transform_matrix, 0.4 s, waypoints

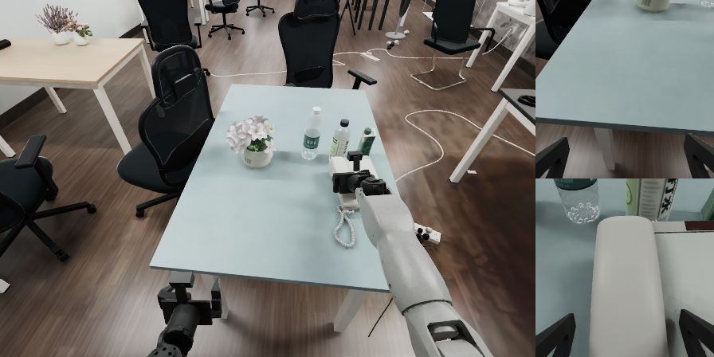R 840 -211 69, 83 11 -54, 13 -99 -1, 79. L 439 232 100, 92 -3 -39, -2 -100 3, 89. Base. Camera 159 61 734, 71 0 -70, 0 -100 0
right matrix: 0.536 0.129 0.834 0.840 0.065 -0.992 0.111 -0.211 0.841 -0.005 -0.540 0.069; gripper: 0.079
left matrix: 0.392 -0.022 0.920 0.439 0.015 -0.999 -0.030 0.232 0.920 0.025 -0.392 0.100; gripper: 0.089
base: 0.000 0.000 0.000

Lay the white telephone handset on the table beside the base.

right gripper: 0.022
left matrix: 0.393 -0.022 0.919 0.439 0.015 -0.999 -0.030 0.232 0.919 0.025 -0.393 0.100
